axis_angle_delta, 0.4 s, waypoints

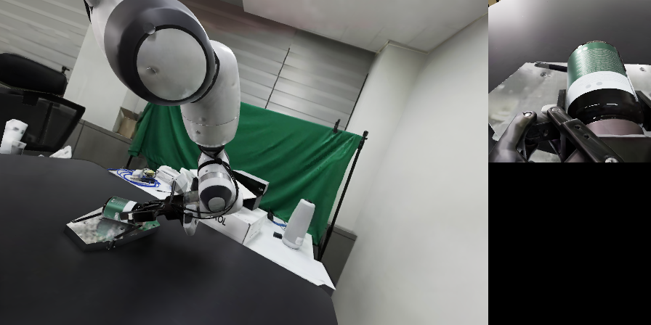R 597 23 55, -34 84 -43, 93 36 -3, 64. Camera 81 -367 349, 98 22 -4, 21 -90 37

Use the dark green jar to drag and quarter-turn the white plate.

position: 0.7 0.6 -0.4; rotation: 0.81 -0.07 -0.58 4.3; gripper: 2.4
